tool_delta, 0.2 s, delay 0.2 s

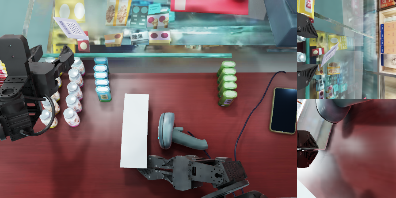R 6 834 131, -75 64 20, -3 27 -96, 4. L -223 654 387, -1 58 82, 100 0 2, 57. Camera 868, 2 93 37, 100 -2 0

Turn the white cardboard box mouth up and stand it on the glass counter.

R453454455500503491496 L500500500500500500499
